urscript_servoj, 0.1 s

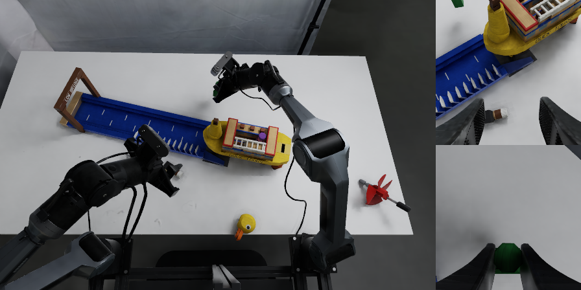R joints 37 132 -108 29 41 -50, 518 -25 112, 40 51 -76, 80 -61 1, 21. L joints -45 60 -55 -3 50 8, 206 103 241, 45 -45 -77, -74 -68 -4, 46. Camera -6 2 851, 38 -2 -92, -1 -100 2
servoj([0.6545, 2.3045, -1.8922, 0.4980, 0.7129, -0.8650]) # right
rq_move(202) # right
servoj([-0.7849, 1.0487, -0.9537, -0.0584, 0.8703, 0.1338]) # left
rq_move(138) # left

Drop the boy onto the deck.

servoj([0.6038, 2.1600, -1.7931, 0.5507, 0.7903, -0.9957]) # right
rq_move(255) # right
